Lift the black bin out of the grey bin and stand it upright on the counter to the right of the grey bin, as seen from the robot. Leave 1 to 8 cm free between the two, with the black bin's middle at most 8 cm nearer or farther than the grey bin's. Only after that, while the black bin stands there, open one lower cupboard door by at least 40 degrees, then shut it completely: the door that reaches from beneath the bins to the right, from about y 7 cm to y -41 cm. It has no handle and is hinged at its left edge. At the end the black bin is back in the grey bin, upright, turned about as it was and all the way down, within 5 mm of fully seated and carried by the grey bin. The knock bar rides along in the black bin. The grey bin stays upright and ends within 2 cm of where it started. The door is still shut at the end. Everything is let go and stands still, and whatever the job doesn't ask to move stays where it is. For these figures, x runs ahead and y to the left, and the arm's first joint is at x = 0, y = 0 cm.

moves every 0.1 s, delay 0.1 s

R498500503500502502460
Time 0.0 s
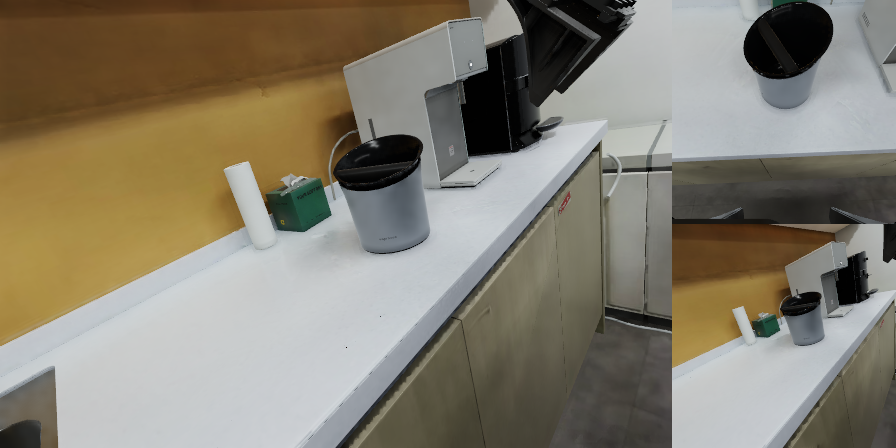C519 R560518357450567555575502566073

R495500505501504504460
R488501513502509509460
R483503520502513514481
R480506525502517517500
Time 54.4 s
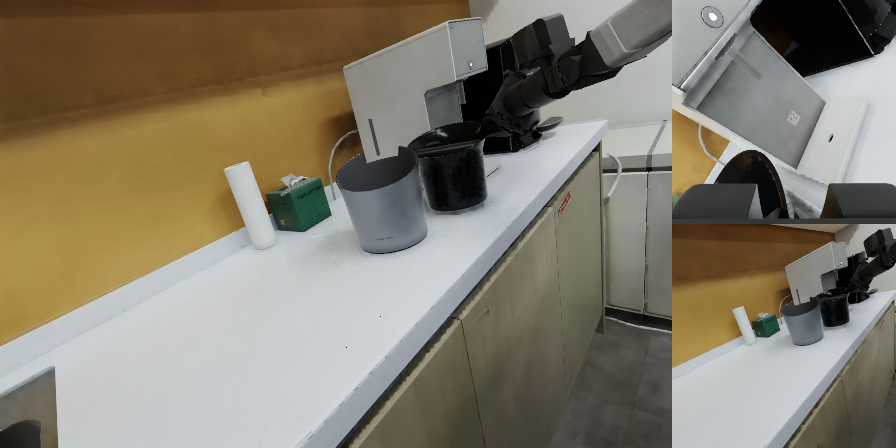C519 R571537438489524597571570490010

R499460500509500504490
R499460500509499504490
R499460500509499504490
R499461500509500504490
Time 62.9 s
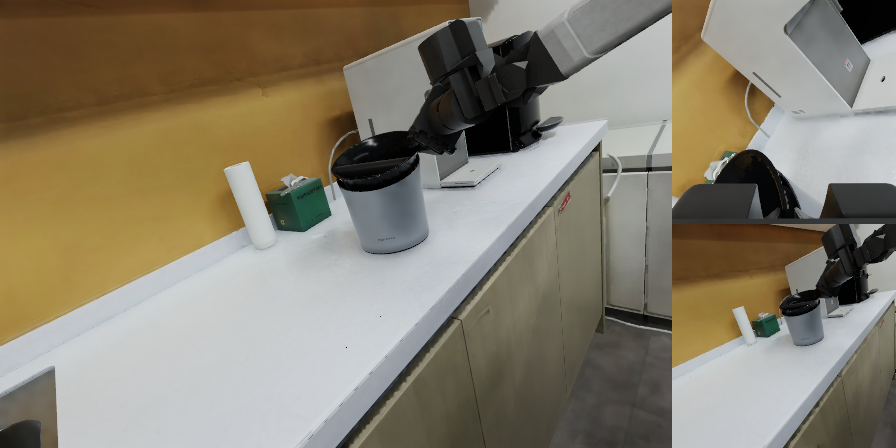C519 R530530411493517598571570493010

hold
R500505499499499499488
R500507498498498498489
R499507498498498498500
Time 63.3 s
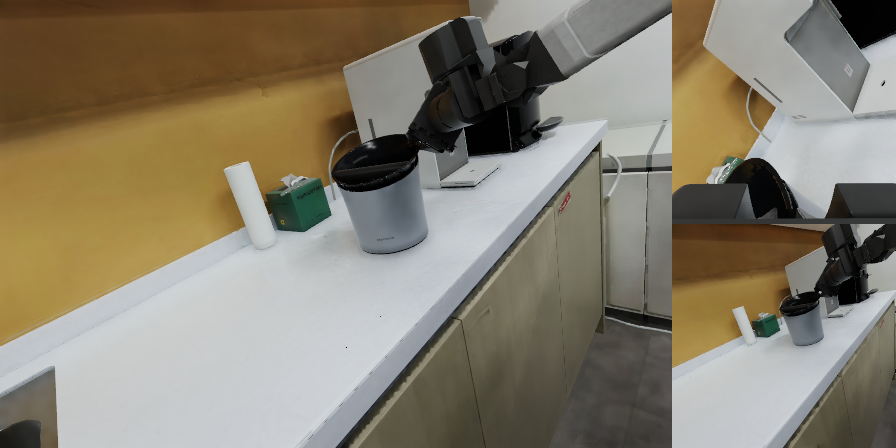C519 R531528412495515599570571493014

R498506498498498498500
R499506498498498498500
R499506498498498498500
R499506498498499498500
R501504497
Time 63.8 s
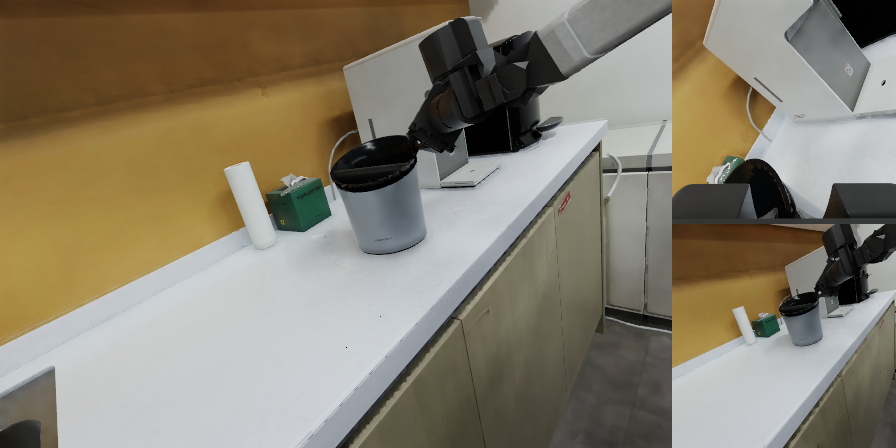C519 R531528412494515599570571493014

R504502496
R509499491
R513495487
R516487478
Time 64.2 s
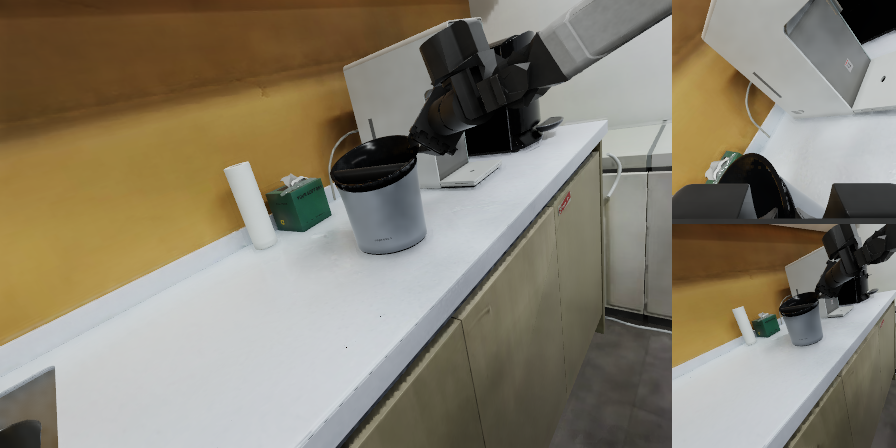C519 R531530411492517598571570494014

R515481474
R512484477
R509486479
R508493483
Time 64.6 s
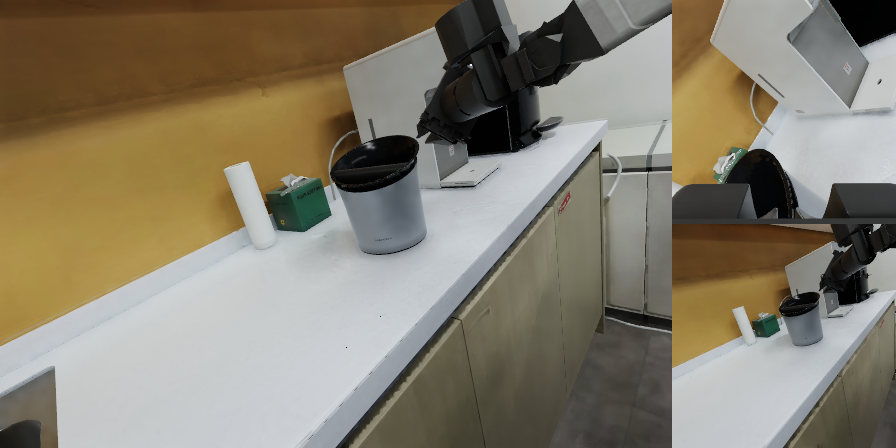C519 R533525404490516598571571496014

R509497485499503498500
R509498486499503498500
R509496488499504499500
R509495489500504499500
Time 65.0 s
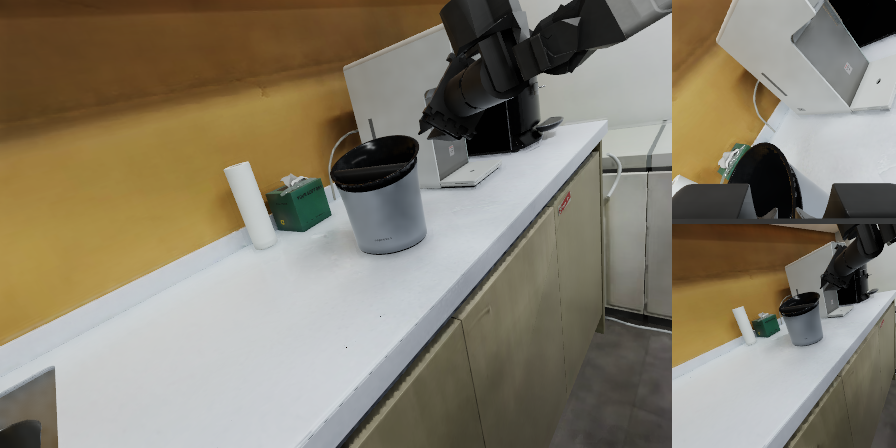C519 R534523399489516598571570496014

R509494490500504500500
R509495490500504500500
R509495491500504500500
R508496493500504500500
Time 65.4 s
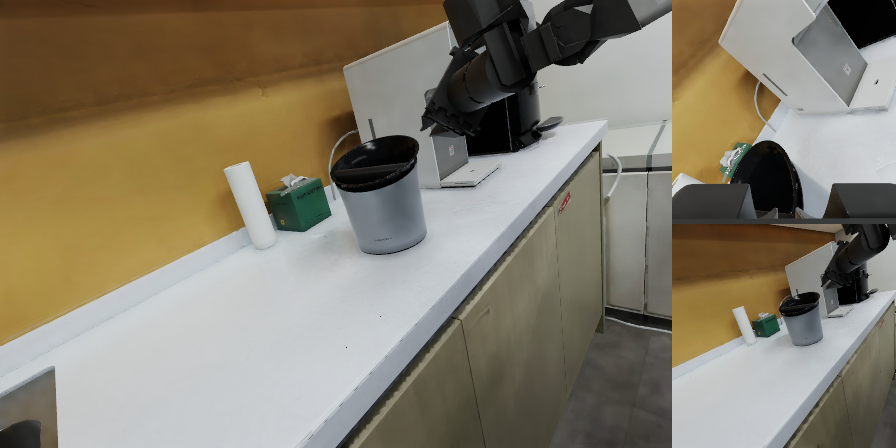C519 R534522397489516598571570496014

R508498495499504500500
R508499497499504499500
R507499498499504499500
R507498499500504500500
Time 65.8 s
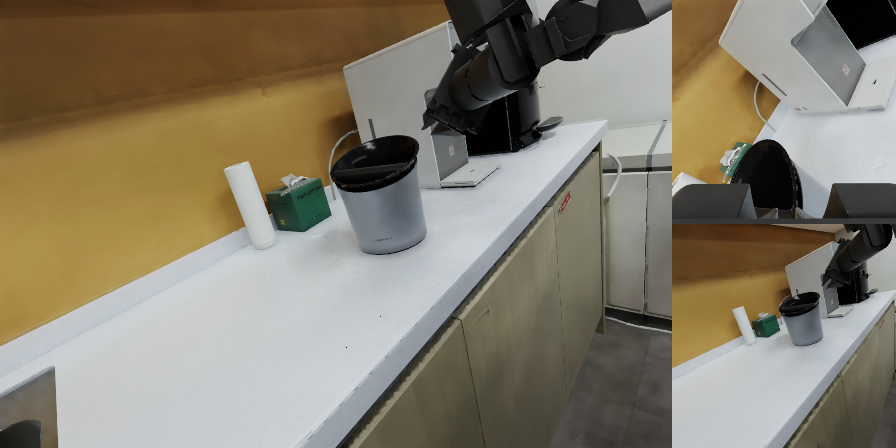C519 R534522395490517598572570496014

R506497499500503500500
R505496499
R504496499
R502497499
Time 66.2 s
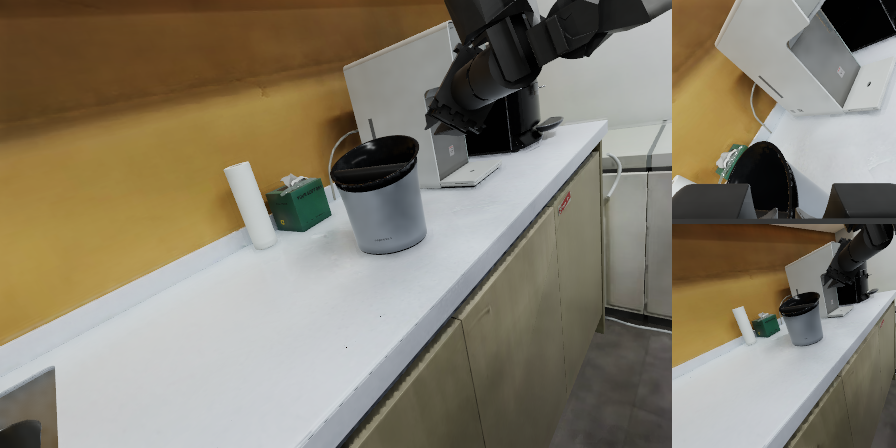C519 R536521395492517598572569494014

hold
hold
hold
hold
R501495490501500500540
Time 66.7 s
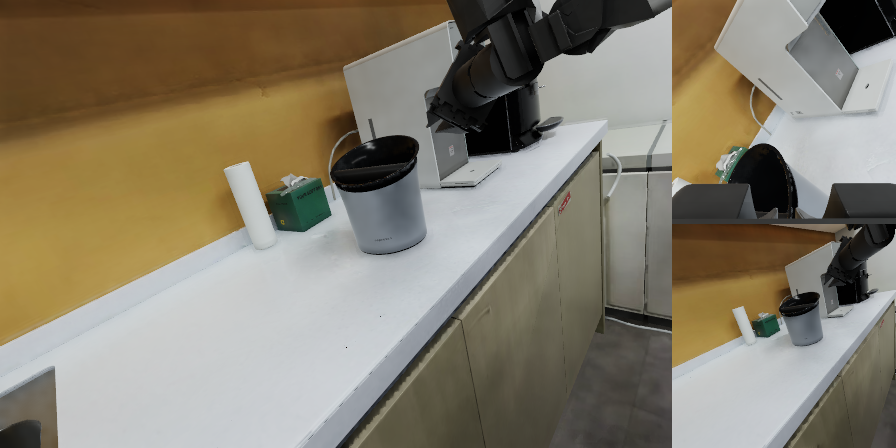C519 R536521395493517598572569493014

R503492482500500500540
R505490477500500500540
R505493483500501500526
R507498488500501499512
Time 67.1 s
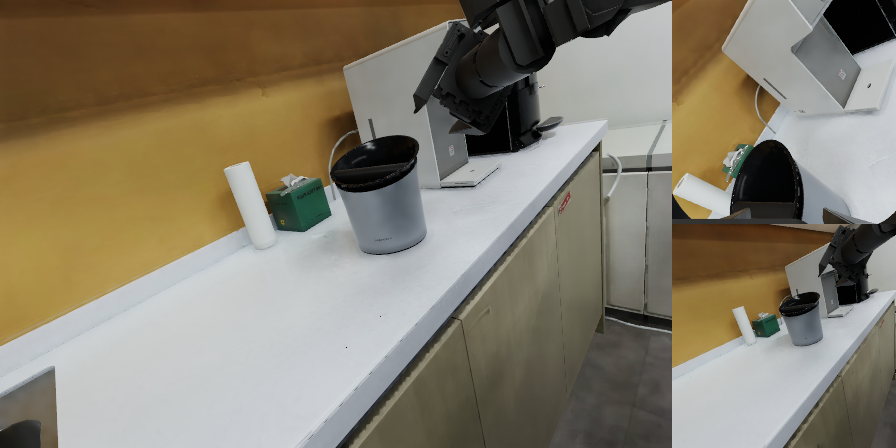C519 R536517390491515598571570495066

R506505490
R505508489498501497500
R504505489
R504502491
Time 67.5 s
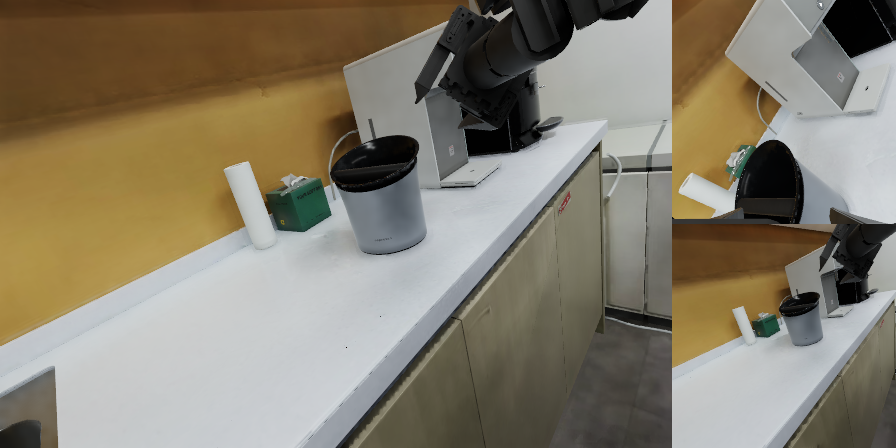C519 R537515386492515598571570495073

R504502492
R504503492
R503505492
R503506494
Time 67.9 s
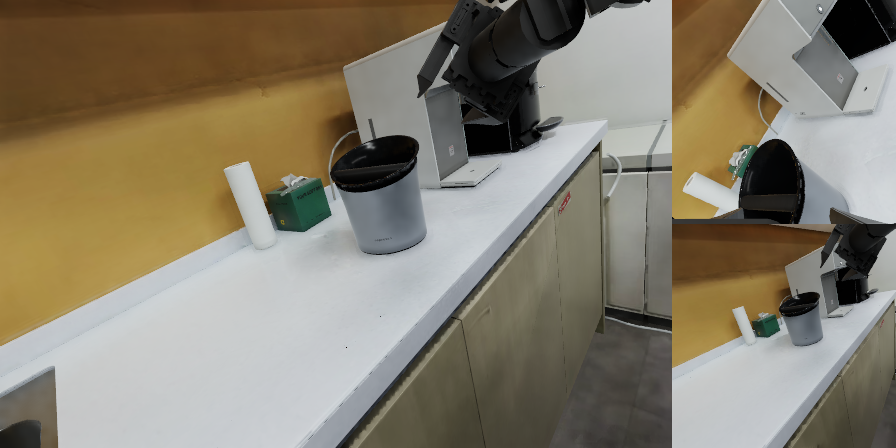C519 R538513383492515599571571495073

R503507497
R502507500
R502507500
R501507500
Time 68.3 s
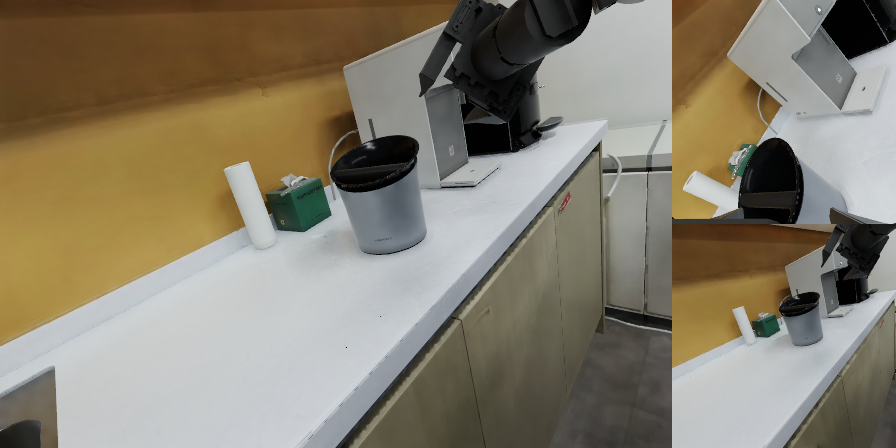C519 R538513382492515599571570495073

R501507500
R501505500
R500503500
hold
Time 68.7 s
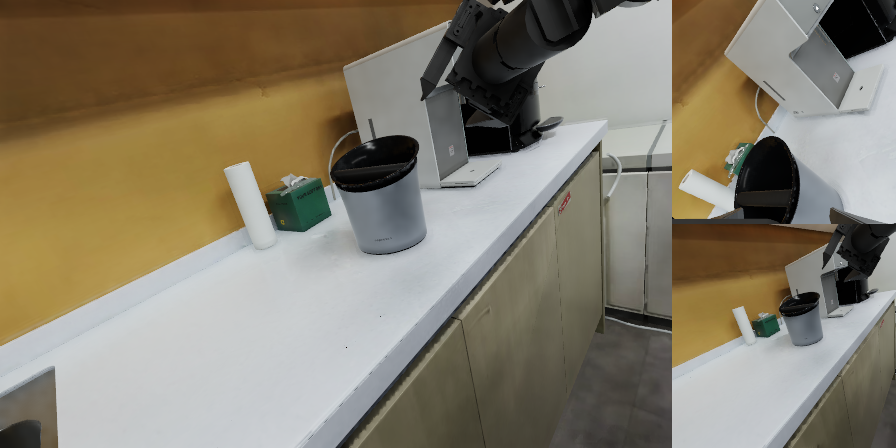C519 R538515382493516598572570494073

hold
hold
hold
hold
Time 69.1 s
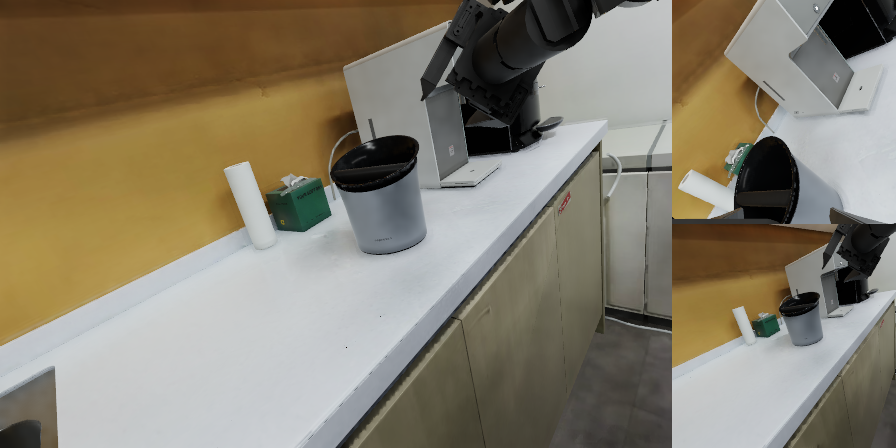C519 R538515382493516598572570494073

hold
hold
hold
hold
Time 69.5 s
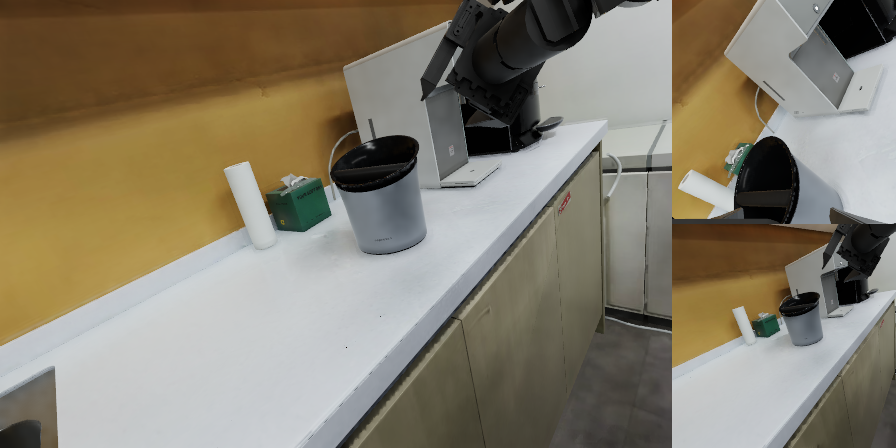C519 R538515382493516598572570494073

hold
hold
hold
hold
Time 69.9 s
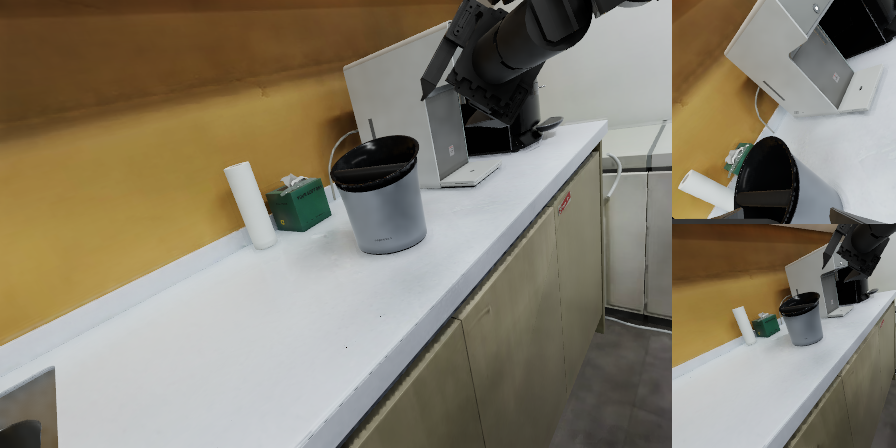C519 R538515382493516598572570494073

done
